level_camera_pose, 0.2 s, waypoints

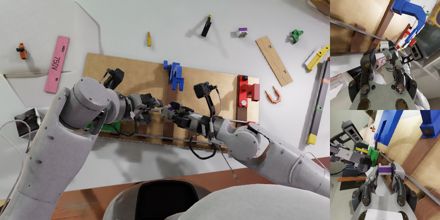R 113 786 191, -83 37 43, 53 76 38, 32. L 70 744 186, 68 72 17, 59 -66 47, 39. Camera 868, 13 96 24, 99 -14 0
R528697298417537543553576538032 L517686296568572517559434547039

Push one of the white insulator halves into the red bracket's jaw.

R528697298417537543553576538000 L517686297568572517559434547039
